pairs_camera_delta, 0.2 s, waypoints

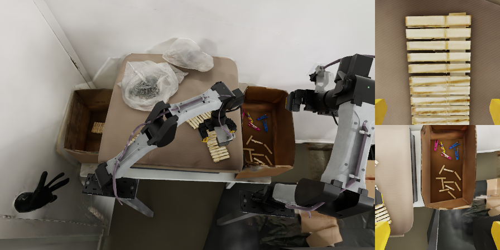R 390 -63 703, 1 2 100, 99 11 -1, 94. L 127 50 926, 6 71 71, -96 23 -16, 94. Camera 1281, 2 -46 -89

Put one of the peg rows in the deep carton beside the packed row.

L: position x=-4 y=+22 z=+17 rotation rx=-0.1 ry=-0.2 rz=-0.4
